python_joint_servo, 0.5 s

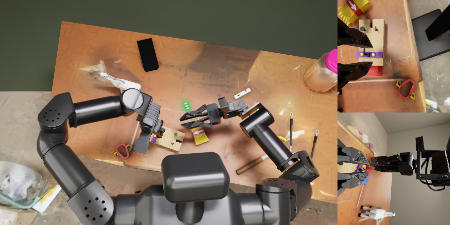R joints -24 -41 43 -89 -30 -7 68, 362 -19 169, -17 95 -26, 98 17 -1, 18. L joints -87 43 -106 -110 -27 -37 -68, 324 110 119, 0 -1 -100, 34 94 -1, 34. Camera 13 58 1315, 32 -1 -95, -1 -100 1
right.servo_j([-0.423, -0.707, 0.742, -1.545, -0.525, -0.117, 1.192])
right.gripper.move(0.018)
left.servo_j([-1.522, 0.747, -1.847, -1.921, -0.465, -0.653, -1.181])
left.gripper.move(0.034)

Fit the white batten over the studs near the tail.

right.servo_j([-0.452, -0.706, 0.768, -1.525, -0.550, -0.078, 1.156])
right.gripper.move(0.019)
left.servo_j([-1.527, 0.747, -1.846, -1.921, -0.464, -0.656, -1.182])
left.gripper.move(0.036)
